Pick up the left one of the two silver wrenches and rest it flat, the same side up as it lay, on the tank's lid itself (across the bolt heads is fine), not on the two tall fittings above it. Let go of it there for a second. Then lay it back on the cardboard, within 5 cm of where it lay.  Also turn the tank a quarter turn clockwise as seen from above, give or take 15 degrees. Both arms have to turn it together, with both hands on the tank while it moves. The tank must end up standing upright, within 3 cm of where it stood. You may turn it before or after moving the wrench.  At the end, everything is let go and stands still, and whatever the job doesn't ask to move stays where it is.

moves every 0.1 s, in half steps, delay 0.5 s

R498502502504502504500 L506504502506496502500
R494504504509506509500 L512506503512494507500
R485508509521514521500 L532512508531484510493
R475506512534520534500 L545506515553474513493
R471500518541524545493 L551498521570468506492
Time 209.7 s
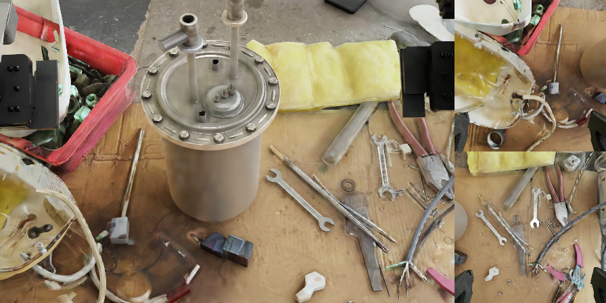C554 R560621356500587549600500500090 L441623352499588547600498506090

R468494528547524551493 L546484533580462499500
R466492536549522555493 L540474539583458485494
R463492540548518557500 L542472539584460473500
R463488542548514561495 L540466533583462461494
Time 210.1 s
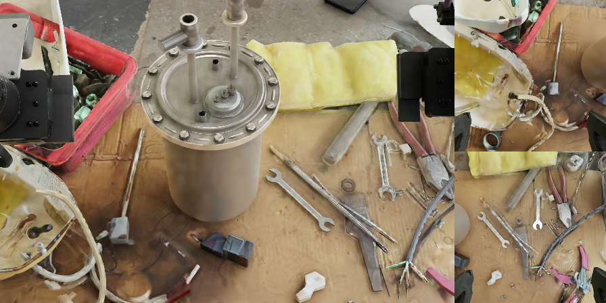C554 R559624356498585552600504498090 L446628350496586550600501506085

R463480542548510563500 L543460525581466451500
R461478542544504565494 L545456517576470443494
R457476539542498567495 L545456511572472436500
R456476537536492568493 L546460505565474430495
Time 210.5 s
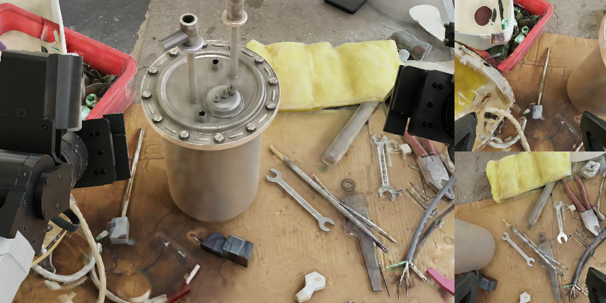C554 R554628356487573567595528488081 L458634350490568573599498515077

R456476533532488568495 L544462499559476426500
R454472531526482568493 L543464493553478421495
R452474529522476568495 L541466487549480417500
R452476525514470565500 L537468482544480413500
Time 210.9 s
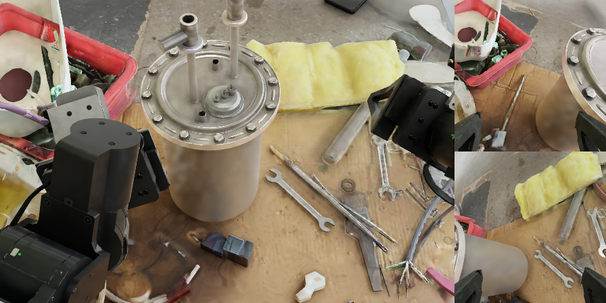C554 R549633360473555579582556489074 L468637351494543590595474519069

R453478521508466563500 L537472480538480410500
R453478517504462558500 L535480480530478410500
R451476511501458554500 L533488478526476409500
R449478507499452548500 L525492484524470409500
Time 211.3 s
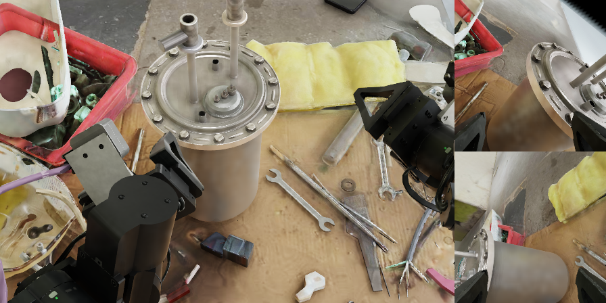C554 R542636365453532582555584498065 L480637349500520598578439513063

R448482505495446544500 L517496489524464409500
R450482497496448534500 L502492498521462419500
R454478493498452526500 L490488501521464427500
R466466492507464516500 L484478501518470441500
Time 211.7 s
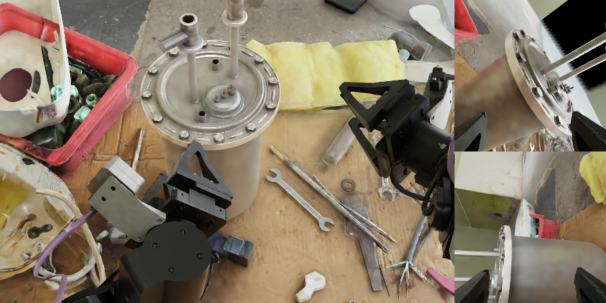C554 R537639369436520574529596499064 L488638346501509600554416507063

R476466494509472509500 L488474499515478453500
R486472495510482505500 L494476500510486469500
R492476497508488501500 L498482500507492478500
R494484498506492500500 L500486500505496488500
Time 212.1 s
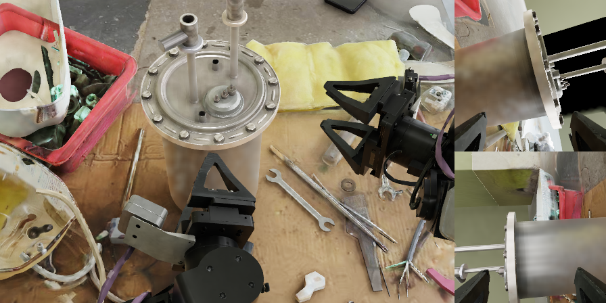C554 R531643371418509557506600493064 L494642345489503599525403506063

R496488500506494500500 L502490500503498492500
R496490500504496500500 L504492500
R498492502 L504492500
R498494502 L504492500
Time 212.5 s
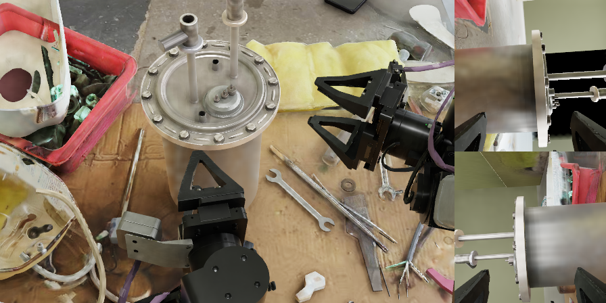C554 R528640371412503547501600495064 L492640345479500598505400501063

R498494502 L506492500
R498494502 L506492500
R498494502 L506492500
R498494502 L506492500
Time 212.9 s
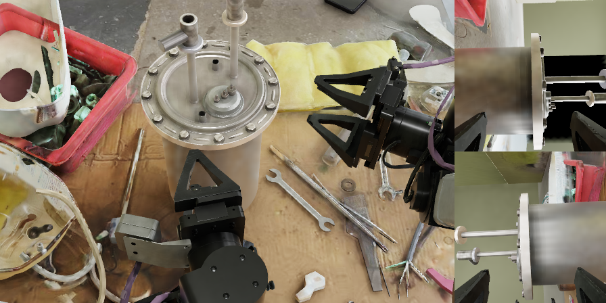C554 R528639370411502545500600496064 L492640345478500598502400500063

R498494502 L506492500
R500494502 L504494500
hold
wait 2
R485496515502492500491 L503496512500494500491
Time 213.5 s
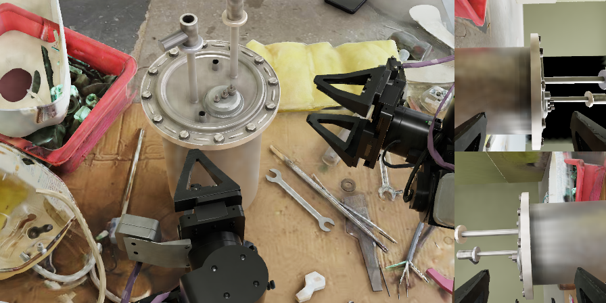C554 R527639370411502545500600496064 L492639345478500598501400500063

R470494530502486500491 L505492522500488500491
R458494537500482500482 L506492530500484500483
R458496533500482500487 L500494532500482500488
R471498522498486500493 L494498524502486498494
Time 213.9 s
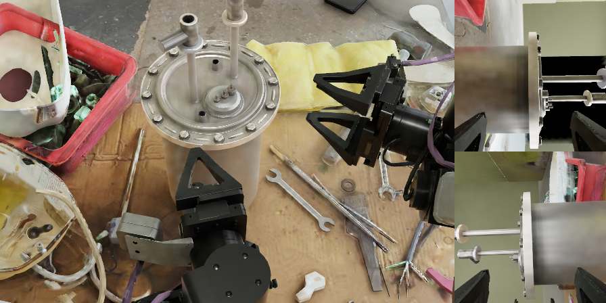C554 R527638370410502544500600497064 L492639345478500598501400500063

R477504519496488500500 L495498520502488498500
R479506513496490500500 L493498518502488498500
R477506513496492500500 L495494518502488498500
R479506509496492500500 L495494516500490498500
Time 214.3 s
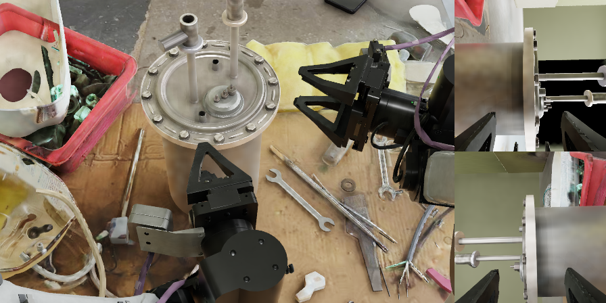C554 R521637376407501536501600499043 L494638348473500596502400500042

R483506509496494500500 L495498514500492500500
R490506507 L493500512500494502500
R488508507496496500500 L493504512500492502500
R486508507496494500500 L495504512500492502500
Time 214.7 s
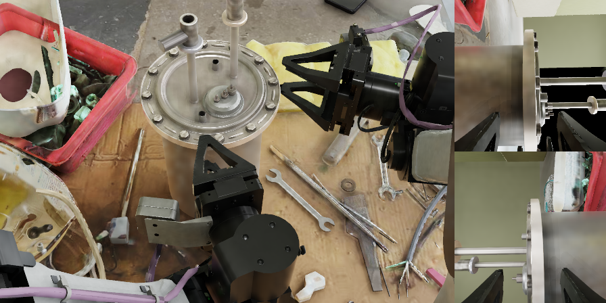C554 R518636378405501531501600499043 L495638351468500595501400500042

R488508505 L495500512500494502500
R492508503496498500491 L493500510500496500491
R498508502496500500491 L494500506500496500491
R500508502498500500482 L494500506500496502482
